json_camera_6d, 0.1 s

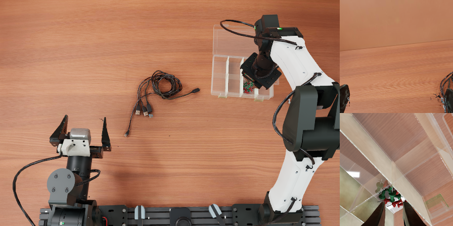R 261 -96 903, 1 31 95, 72 66 -22, 18. L -216 21 737, 2 -93 38, 99 6 11, 93. Camera 881, -1 -30 -96
{"right": {"position": [0.261, -0.096, 0.903], "rotation": [0.695, -0.686, 0.218, 0.719, 0.658, -0.223], "gripper": 0.018}, "left": {"position": [-0.216, 0.021, 0.737], "rotation": [0.123, -0.374, -0.919, 0.992, 0.065, 0.106], "gripper": 0.093}}

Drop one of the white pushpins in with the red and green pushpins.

{"right": {"position": [0.266, -0.110, 0.870], "rotation": [0.601, -0.757, 0.257, 0.799, 0.564, -0.209], "gripper": 0.017}, "left": {"position": [-0.216, 0.021, 0.737], "rotation": [0.123, -0.373, -0.920, 0.992, 0.064, 0.106], "gripper": 0.093}}
